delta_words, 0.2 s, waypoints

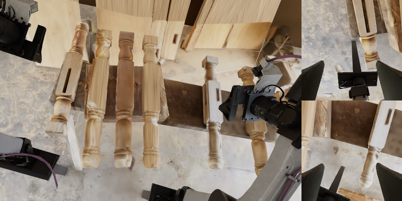R 368 486 226, -13 72 68, 98 1 17, 87. L -280 550 369, 14 90 42, 96 -2 -27, 87. Camera 850, 19 90 40, 98 -21 0

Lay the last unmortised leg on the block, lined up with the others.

done
